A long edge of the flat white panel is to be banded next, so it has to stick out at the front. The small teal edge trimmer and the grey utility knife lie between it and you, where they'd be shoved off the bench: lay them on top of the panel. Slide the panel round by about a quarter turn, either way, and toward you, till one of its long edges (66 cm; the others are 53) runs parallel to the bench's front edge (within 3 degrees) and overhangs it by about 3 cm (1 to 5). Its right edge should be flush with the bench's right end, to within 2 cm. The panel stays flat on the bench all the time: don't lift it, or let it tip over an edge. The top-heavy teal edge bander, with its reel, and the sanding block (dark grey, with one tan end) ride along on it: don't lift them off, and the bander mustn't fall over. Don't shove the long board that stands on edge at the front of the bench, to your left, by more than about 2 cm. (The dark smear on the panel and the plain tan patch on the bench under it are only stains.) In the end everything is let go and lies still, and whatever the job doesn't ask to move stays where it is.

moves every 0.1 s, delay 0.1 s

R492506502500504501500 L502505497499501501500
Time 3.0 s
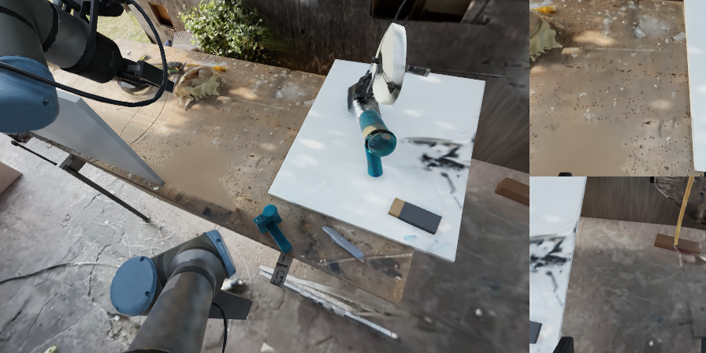C559 R635586282519587545593499463088 L427586361518587545593499463088

R484512503500508502500 L504509494499502501500
R466525506499516505500 L508519488497504502500
R455533508499521507500 L510525485497506503500
R444541510498526508500 L514534479495508505500
R443542510498527508500 L516538476495509505500
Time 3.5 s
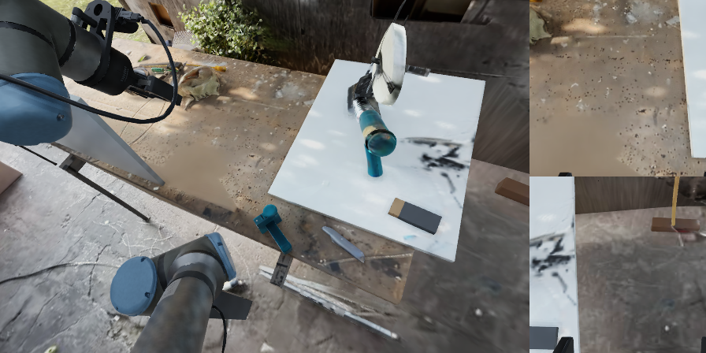C559 R620597285522590538580505441088 L431595355518590540590501457088

R442543510498528509500 L518541474494510505500
R442543511499528509500 L518541474494510505500
R442543511498528508500 L518542474494510505500
R442543511498528508500 L517542474494510505500
R441544510498528508500 L517542475494510505500
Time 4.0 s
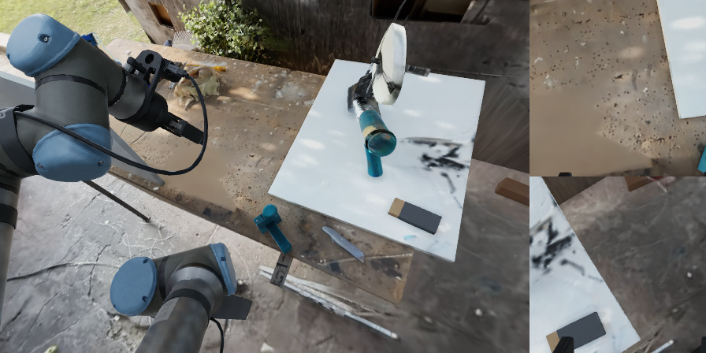C559 R593617290524594524545511412088 L439615343516595528582503443088

R441544511499528509500 L518541474494510506500
R441544511498528509500 L518541474494510506500
R441544511498528509500 L517542474494510505500
R441544510498528508500 L517542475494509505500
R441543510498527508500 L517542474494509505500
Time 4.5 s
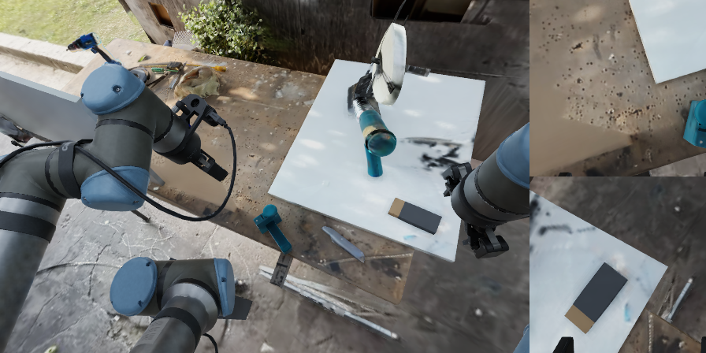C559 R565637295519597512500512401088 L447634331511598516572503431088

R441543511498527508500 L518542474495509505500
R440544511498527508500 L517542474495509505500
R440543511499527508500 L517542474494509505500
R440542511499527509500 L517541474493509505500
R443538511499526509500 L516537477494509505500
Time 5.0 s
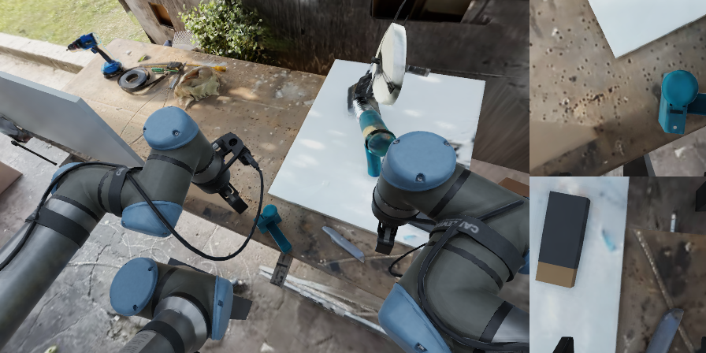C559 R538657299509600503457507410088 L455653319505600505561501421088

R446535511498526508500 L514532480495508505500
R459526508498520506500 L509523485497506503500
R469519506499514504500 L506517489497504502500
R484509503500506502500 L503508495
R492504501 L502504498
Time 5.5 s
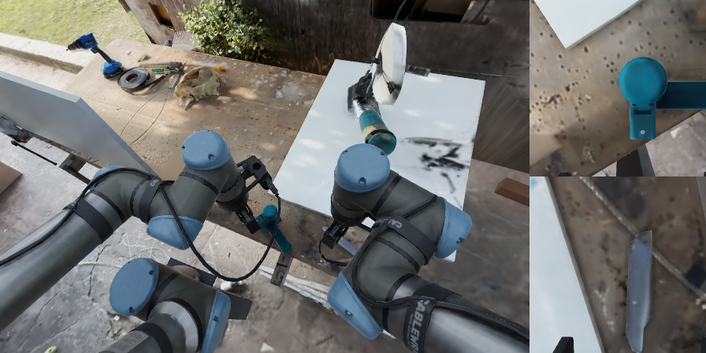C559 R521669303501600500432500426088 L460664313500600499553499415088

hold
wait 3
R502508498 L504504501
R504517495 L508509502
R507530491 L515516504500501500500
R508537488 L518520505
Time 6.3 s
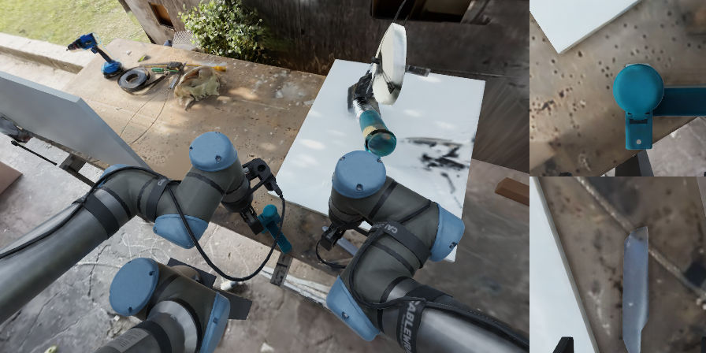C559 R522674301500600500432500426088 L463666313500600500553500415088

R507536489 L515519504500502500500
R506531491 L510516502
R503521496 L504512501
R502515498 L502510500
R500507500 L500506500
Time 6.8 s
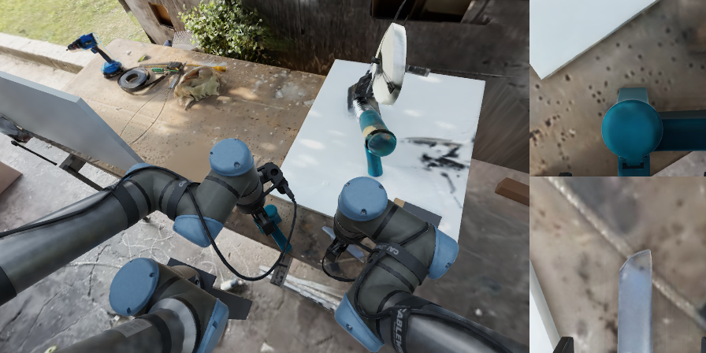C559 R524687298500600500432500426088 L467673315500600500552500414088

R501504499 L500503500
hold
hold
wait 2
R501502500500501500460 L499507501500501500460
R501504500500502500460 L498514502500502500460
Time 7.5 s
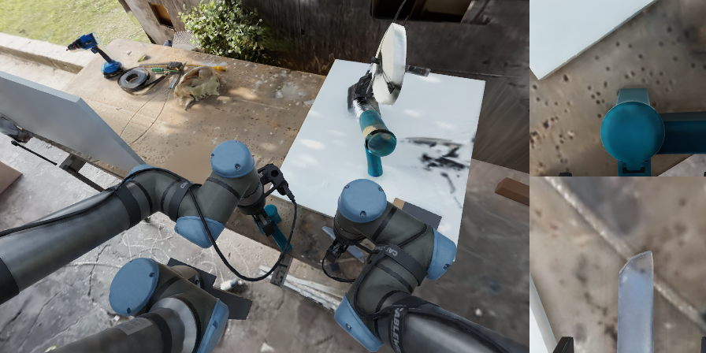C559 R524688298500600500432500427087 L467674315500600500552500414087

R501504500500502500460 L498512501500502500460
R501502500500501500460 L499505500500501500460
R501500500500500500460 L500500500500500500460
R501499500500500500460 L500500500500500500460
R501499500500500500465 L500499500500500500469
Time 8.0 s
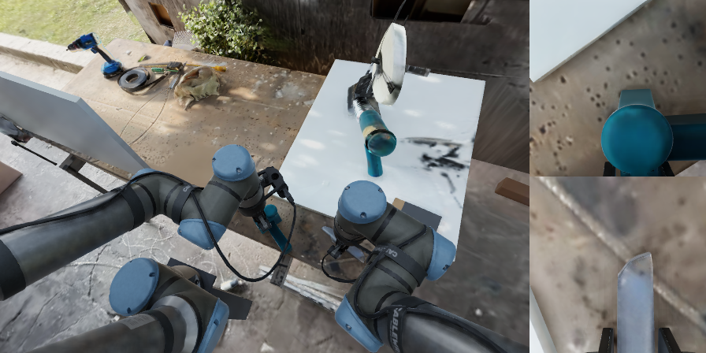C559 R524689298500600500431500428027 L466678315500600500550500413026

R500499500500500500474 L500499500500500500475
R500489500500500500474 L500495500500500500475
R500480500500500500474 L500492501500500500475
R507466503500496501490 L500482501
R515460504500492501490 L500475501
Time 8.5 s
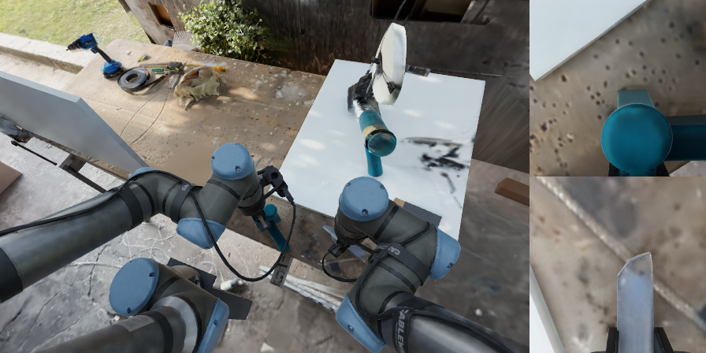C559 R525683297501600500432500427027 L466675315500600499550499413025

R535465509500483500490 L508469509501497500490
R550476512500476500490 L516470516501494500490
R564489516500474500490 L526479526500491500490
R568494516500476500490 L529488529500491500490
R570499518500477500490 L532497533500491500490
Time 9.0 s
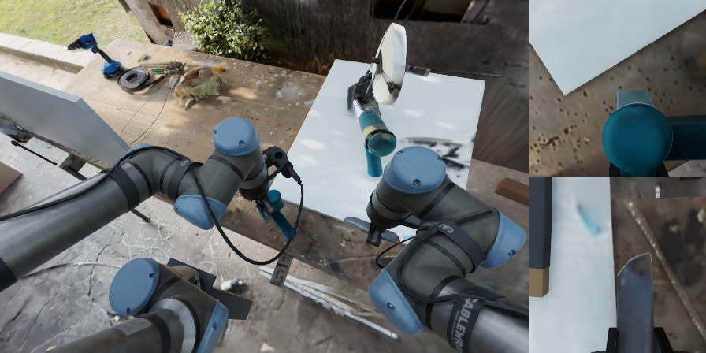C559 R548673303500600500460500409027 L474664323500600500558500419025

R570499520500475500490 L533498533500491500490
R566500526500473501490 L533500534500490500490
R561500532500472500490 L533500533500490500490
R551500538500472500490 L532500532500489500490
R543500541500471500490 L533500532500489500490
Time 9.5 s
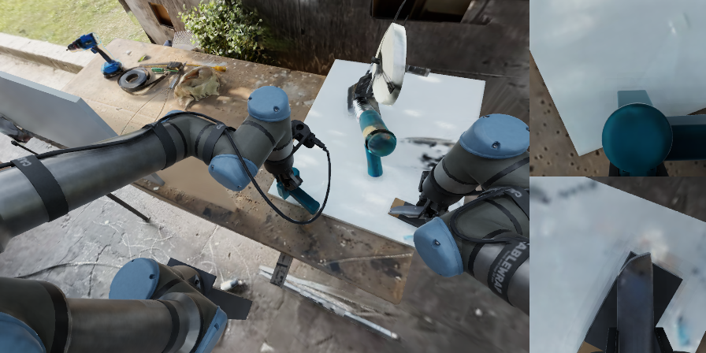C559 R577672316500600500501500400027 L489664338500600500570500429025

R534502550500473500490 L526508525500491500490
R530503558500475500490 L520515519500493500490
R523512553500478500490 L509518509500496499490
R519520542500479500490 L505516505
R510527521500487500490 L500511500
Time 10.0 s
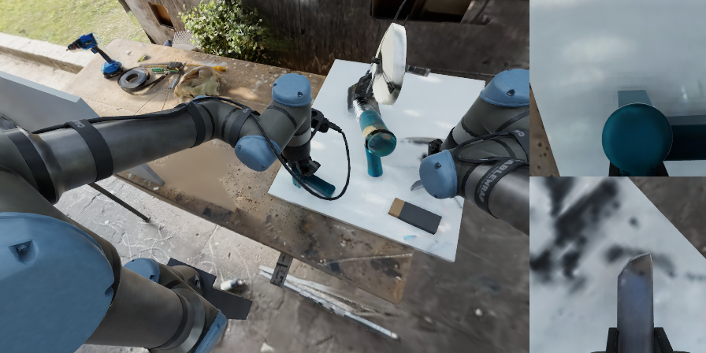C559 R590676339500600500540500408027 L496669346500600500577500436025

R504526510500495500490 L500508500
R500519500 L500505500
R500513500 L500505500
R500506500 L500503500
R500503500 L500502499
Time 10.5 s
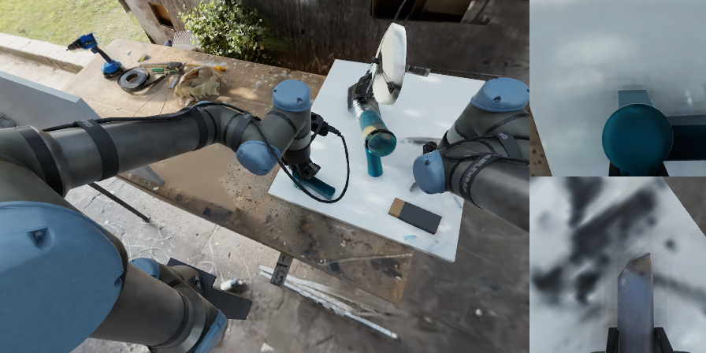C559 R591684341500600500544500410027 L496672346500600500577500436025

hold
hold
R500501500500500500516 L500501499500500501531
R500501500500500500516 L500501499500500501531
R500501500500500500516 L500501499500501500531
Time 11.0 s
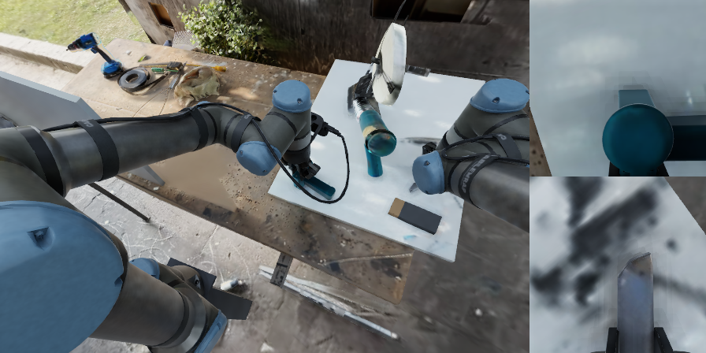C559 R591684341500600500544500410033 L496672346500600500577500436033

R500501499500500500509 L500500501500500500522
L500500500500500500510
hold
hold
hold
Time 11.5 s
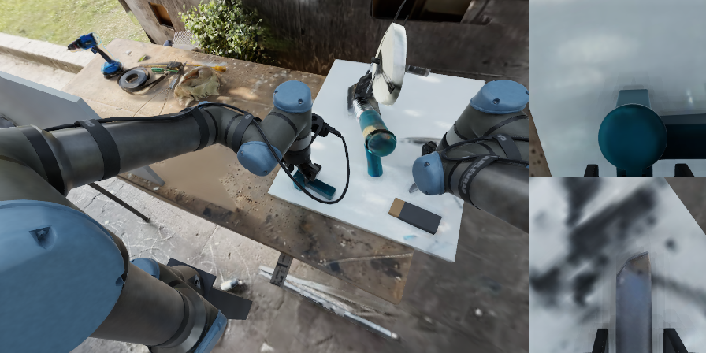C559 R591684341500600500544500410043 L496672346500600500577500436055

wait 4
R500489500 L500495500
R500478500 L500491500
R515467512502497500500 L500481500
R531465523505494500500 L500474500
R551476536508491500500 L501472488498499496500
R558489540510489500500 L502475475496497493500
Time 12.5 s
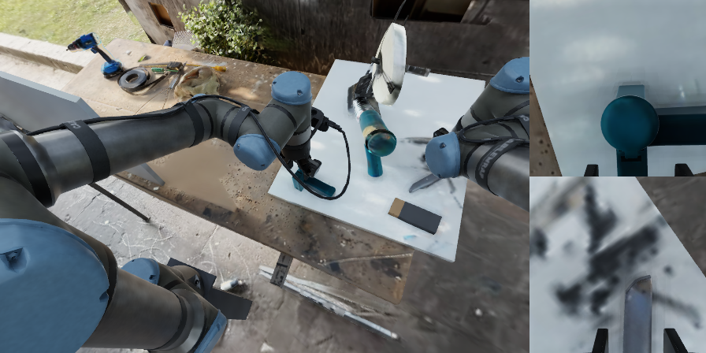C559 R600672348500600505549505413043 L496664345501600499577499436055

R564500544510488500500 L502488462493495489500
R562501544510488500500 L502500458492493488500
R556502551510489500500 L502517459492493487500
R549503557510489500500 L503525464492493487500
R537504565510488500500 L502533473493494489500
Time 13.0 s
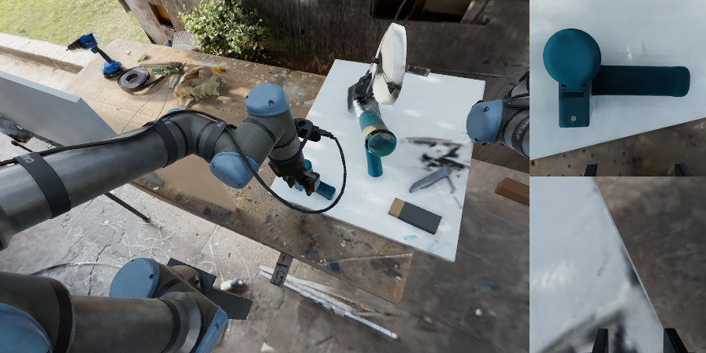C559 R627672371497598522564518426043 L498666327520597489580477445055

R529505569510488499500 L501535478494495491500
R523505573510488499500 L501531485495496492500
R523506573510489500500 L501524489495496493500
R523506572510489500500 L501516495497497495500
R523507572510489500500 L500514498
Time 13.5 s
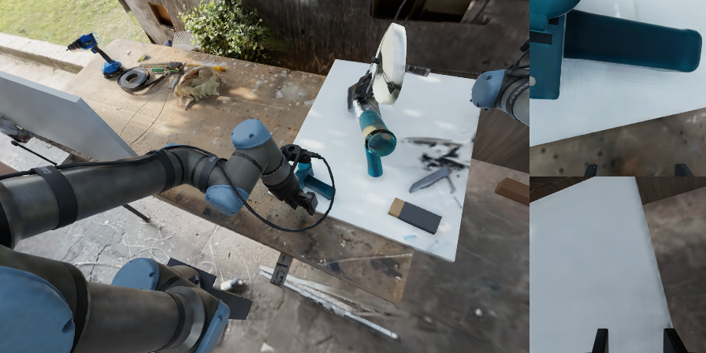C559 R639674404492593537577529443043 L498678320533593483580463452055

R523507572509488500500 L499508500
R523507572509488500500 L499504500
R522508567508489500500
R520509564508491500500
R514513543505494500500
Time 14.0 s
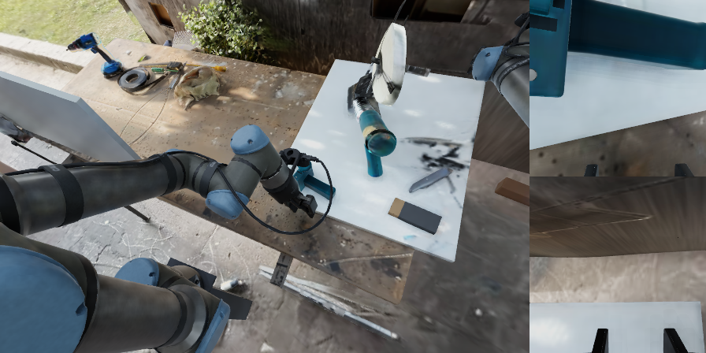C559 R649676437484586548585536462043 L498680320534593483580463453055

R508516524504495500500
R503512506
R502506503
hold
hold
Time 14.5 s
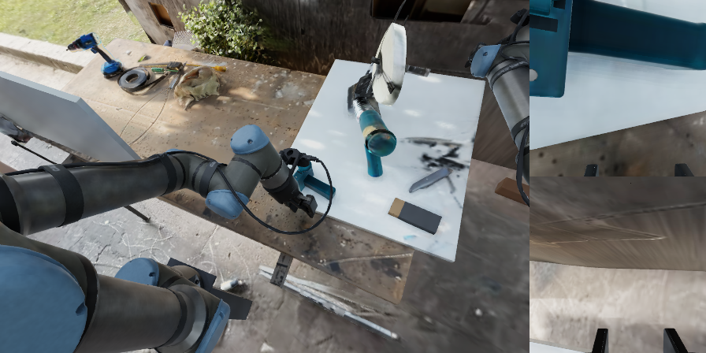C559 R650679443482585550587538467043 L498680320534593483580462453055

hold
hold
hold
hold
hold
hold
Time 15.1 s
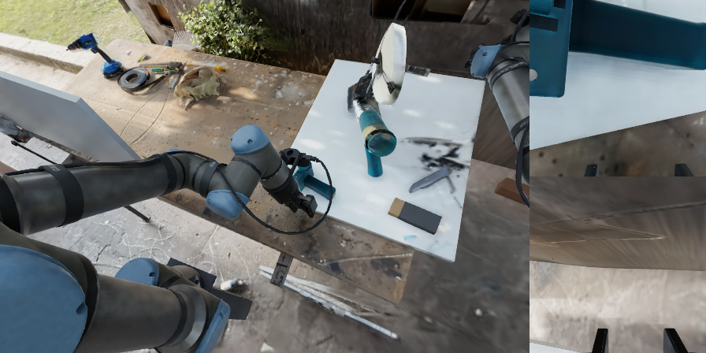C559 R651680443482585550587538467043 L498680320534593483580462453055

hold
R500504501500501500508 L501503501500500500487
R499509502500501500508 L501507501500500500487
R499510503500501500507 L501508501500501500488
R498508502 L500507501
R498505502 L500505501
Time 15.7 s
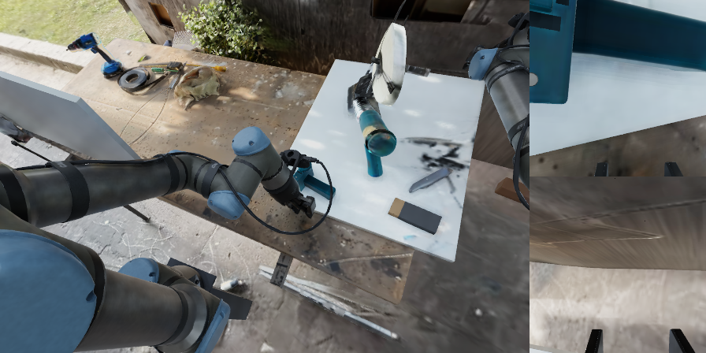C559 R651683444483585550586537466051 L498683320533593483580462452042

R498505502 L500504501
R498505502 L501504500
R498504502 L501504501
R497510502 L501504501
R497516503 L500504501
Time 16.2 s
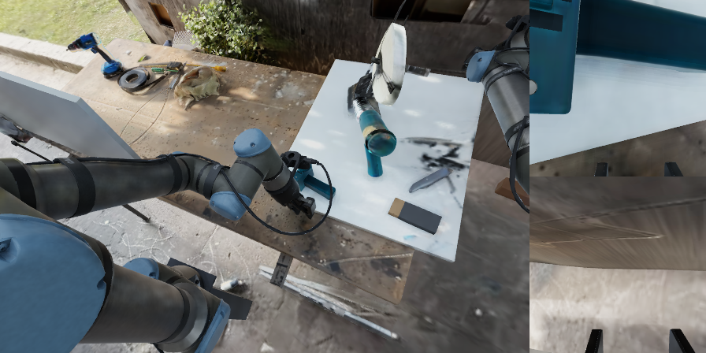C559 R651685444483585550586537466051 L498685320534593483580462452042

R496520504 L501505502
R496520504 L502506503
R496513502 L503504505
R497505498 L503501506
R497501495 L502499505
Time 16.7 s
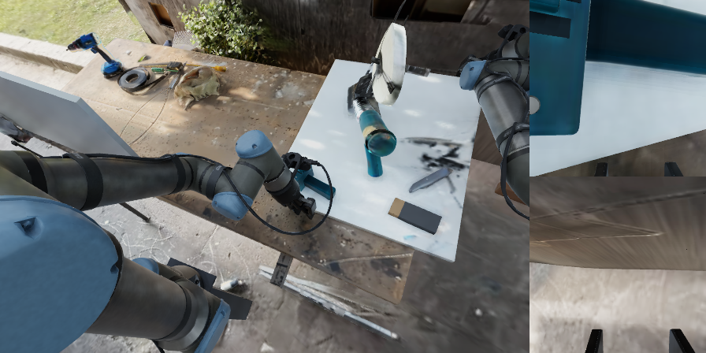C559 R650692445483584551587537467051 L499687322533593483580462452042

R497501493 L500499503
R498500492498501501500 L497499503
R500500500500500500500 L500500500
R500500500 L500500500
R499502510
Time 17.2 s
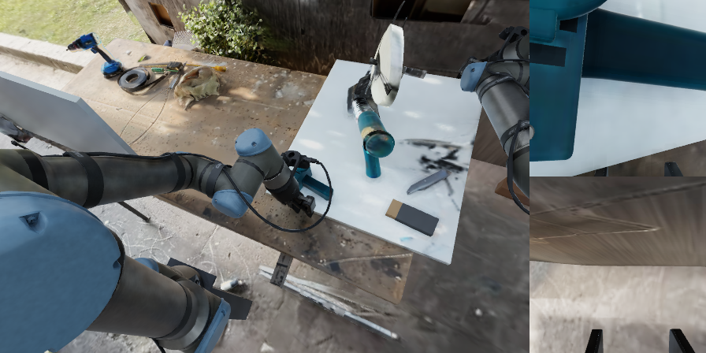C559 R650692444483584551587537466050 L499687322534593483579462452042

R498503505
R498501504
hold
hold
hold
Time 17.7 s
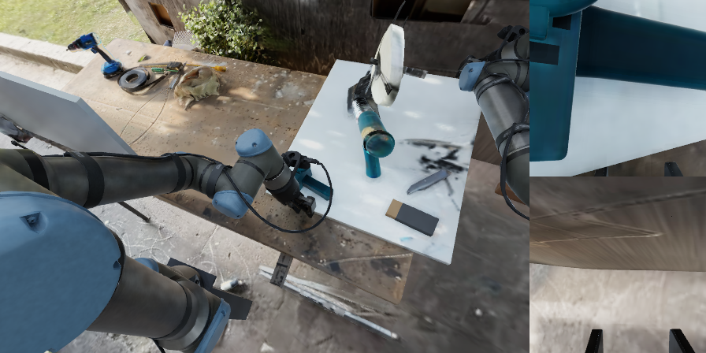C559 R650692446483584551587537467050 L499687322534593483579462452042

hold
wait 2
R500500497497500502500 L499500500
R499499493495501503500 L498499500
R499499491494501504500 L497499501500501500500
R500498491495501503500 L496499501
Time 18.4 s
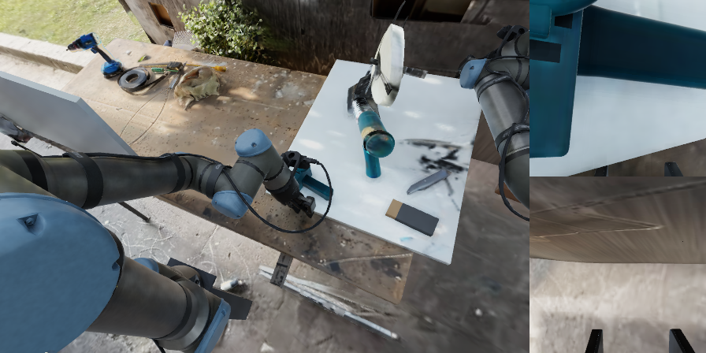C559 R649693444481587546585538464050 L498686322534593483579462452042

R500494494497500502500 L498500501
R499499494
R499498494 L499500500
R500498493499501501500 L498500501500501500500
R501497491498501502500 L496500502
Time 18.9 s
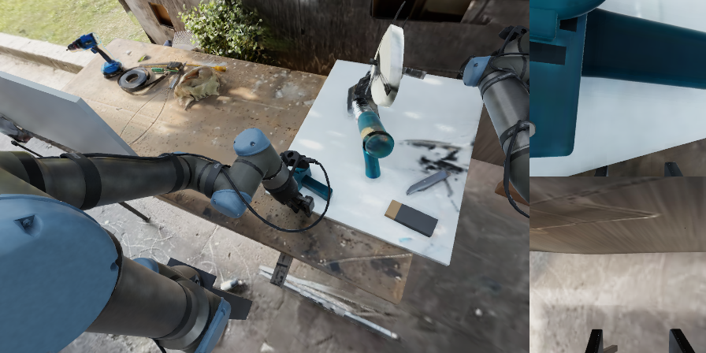C559 R649692441480587544585538463050 L497686322533593483579462451042

R502496489497502502500 L495500502500502500500
R503496487497502503500 L493500503500502500500
R504495485496503503500 L492500503500503500500
R504495484496503503500 L490500504500503500500
R500500500500500500500 L500500500500500500500
